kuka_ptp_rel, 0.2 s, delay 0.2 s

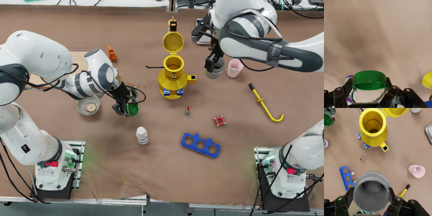R joints 36 -17 13 -123 2 106 -8, 300 -171 364, 0 -2 -100, 83 -56 1, 70. L joints -47 1 -1 -154 -59 146 -58, 225 181 85, -28 -37 -89, 87 -48 -7, 68. Camera -285 17 1158, 44 2 -90, 3 -100 -1

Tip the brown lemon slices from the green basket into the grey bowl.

R: GRIP(30.2)
L: PTP_REL {A1 0.21, A2 2.44, A3 -1.18, A4 2.00, A5 -5.73, A6 -0.98, A7 4.73}
L: GRIP(53.0)
